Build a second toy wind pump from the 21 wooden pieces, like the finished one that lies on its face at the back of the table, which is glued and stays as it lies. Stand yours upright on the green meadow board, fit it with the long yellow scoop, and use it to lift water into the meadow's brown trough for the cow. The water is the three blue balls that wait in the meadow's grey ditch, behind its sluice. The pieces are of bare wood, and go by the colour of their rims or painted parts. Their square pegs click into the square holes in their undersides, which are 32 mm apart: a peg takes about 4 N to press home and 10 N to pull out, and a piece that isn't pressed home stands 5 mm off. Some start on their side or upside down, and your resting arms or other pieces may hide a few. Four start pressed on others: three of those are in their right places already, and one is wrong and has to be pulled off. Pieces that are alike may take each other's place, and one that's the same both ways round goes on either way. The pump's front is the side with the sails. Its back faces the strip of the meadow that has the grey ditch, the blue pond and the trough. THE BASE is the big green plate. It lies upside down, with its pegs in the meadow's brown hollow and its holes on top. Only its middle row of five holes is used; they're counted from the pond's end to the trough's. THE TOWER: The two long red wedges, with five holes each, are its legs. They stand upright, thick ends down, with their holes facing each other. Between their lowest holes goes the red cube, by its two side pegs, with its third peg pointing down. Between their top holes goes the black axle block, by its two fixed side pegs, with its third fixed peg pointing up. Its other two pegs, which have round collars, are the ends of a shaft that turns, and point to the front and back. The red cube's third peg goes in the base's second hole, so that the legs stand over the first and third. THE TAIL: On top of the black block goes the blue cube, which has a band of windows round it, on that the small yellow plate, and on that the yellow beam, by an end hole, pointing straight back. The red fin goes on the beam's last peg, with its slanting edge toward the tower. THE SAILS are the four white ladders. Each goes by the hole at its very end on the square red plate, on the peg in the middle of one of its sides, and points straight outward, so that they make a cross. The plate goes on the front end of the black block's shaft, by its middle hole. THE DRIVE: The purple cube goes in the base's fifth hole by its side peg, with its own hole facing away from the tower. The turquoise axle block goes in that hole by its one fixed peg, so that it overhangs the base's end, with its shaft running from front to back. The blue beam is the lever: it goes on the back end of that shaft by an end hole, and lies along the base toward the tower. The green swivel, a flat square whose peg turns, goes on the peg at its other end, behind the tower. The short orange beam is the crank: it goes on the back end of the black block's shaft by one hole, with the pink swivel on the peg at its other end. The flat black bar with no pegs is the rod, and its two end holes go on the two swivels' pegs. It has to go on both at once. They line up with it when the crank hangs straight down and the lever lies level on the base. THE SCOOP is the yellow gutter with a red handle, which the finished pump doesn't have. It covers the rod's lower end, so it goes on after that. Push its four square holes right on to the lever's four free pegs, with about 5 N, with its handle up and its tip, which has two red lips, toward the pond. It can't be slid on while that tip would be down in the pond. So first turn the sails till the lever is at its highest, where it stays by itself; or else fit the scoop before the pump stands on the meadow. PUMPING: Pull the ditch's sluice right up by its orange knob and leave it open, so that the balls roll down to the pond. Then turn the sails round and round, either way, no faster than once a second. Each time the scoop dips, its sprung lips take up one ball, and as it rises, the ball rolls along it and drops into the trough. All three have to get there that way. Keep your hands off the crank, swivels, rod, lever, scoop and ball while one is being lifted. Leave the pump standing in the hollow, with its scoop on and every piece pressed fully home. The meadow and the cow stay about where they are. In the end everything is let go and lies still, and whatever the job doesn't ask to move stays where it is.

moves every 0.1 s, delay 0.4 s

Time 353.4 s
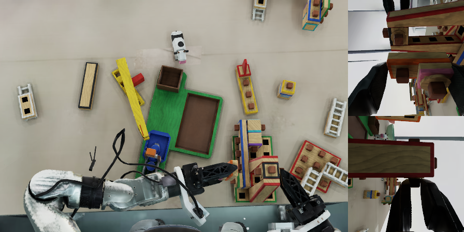C572 R556692280449500586501400501013e580644230 L534696284597512523488599499064e445680270

L508497498
L507498499500499498490
L504498499
L502497499
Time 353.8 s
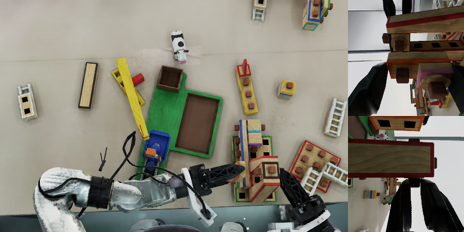C572 R556692280449500586501400501013e580644230 L538696283597510523490600499064e448682272

L501496498
L501496498
L500496498
L500496497
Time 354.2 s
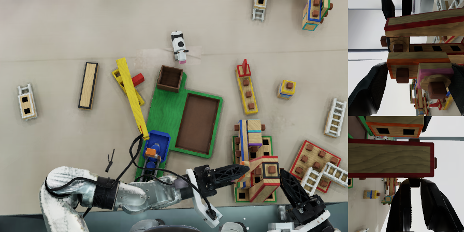C572 R556692280449500586501400501013e580644230 L540696283597509524491600498064e451683272

L500497498
L500497498
L500498499
hold
